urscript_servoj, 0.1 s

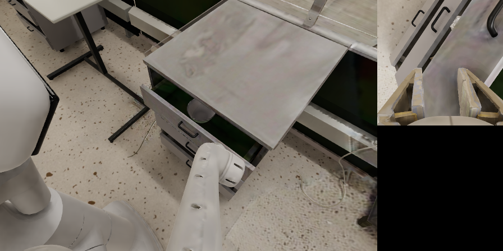R joints -14 11 37 113 4 30 -117, 478 -110 -145, 36 35 -87, 61 61 50, 47. Camera 199 -277 577, 36 38 -85, 72 -69 0
servoj([-0.2360, 0.1998, 0.6474, 1.9642, 0.0737, 0.5211, -2.0404])
rq_move(185)

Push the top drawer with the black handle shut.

servoj([-0.2166, 0.2180, 0.6302, 1.9358, 0.0611, 0.5272, -2.0312])
rq_move(184)
